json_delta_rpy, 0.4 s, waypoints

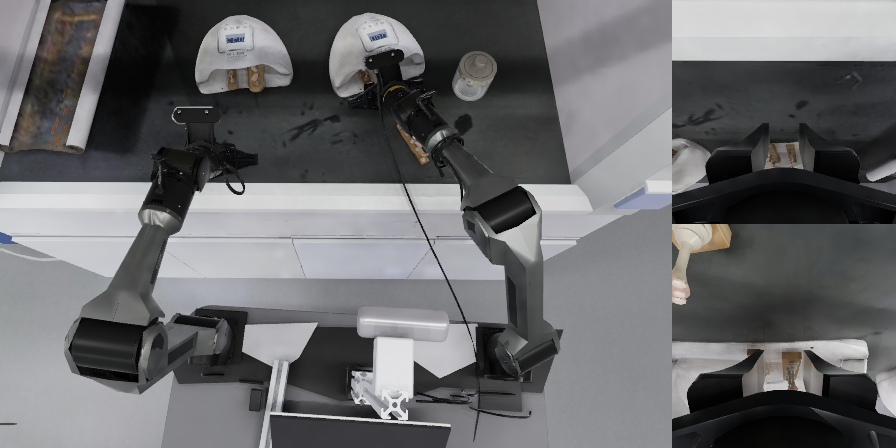R 550 -17 31, 69 26 -67, -35 94 0, 30. L 334 285 95, 53 2 -85, -4 100 0, 29. Camera -44 40 852, 31 2 -95, 5 -100 0

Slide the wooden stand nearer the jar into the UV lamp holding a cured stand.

{"right": {"position": {"x": -136.7, "y": -88.3, "z": 20.1}, "rotation": {"roll": -1.4, "pitch": 3.1, "yaw": 7.5}, "grip": 0.60}, "left": {"position": {"x": -0.1, "y": 0.0, "z": -0.1}}}
